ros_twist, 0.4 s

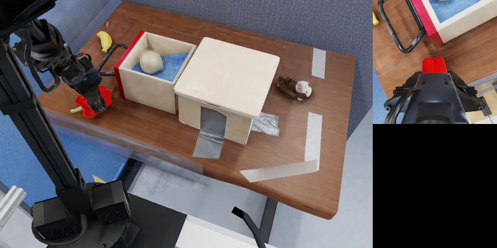R 208 159 40, 28 5 -96, -38 -91 -16, 42. Camera -81 -176 520, 53 25 -81, 43 -90 0

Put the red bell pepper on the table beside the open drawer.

twist: {linear: {x: -0.002, y: 0.000, z: -0.003}, angular: {x: -0.01, y: -0.02, z: -0.04}}
gripper: {position: 0.056}
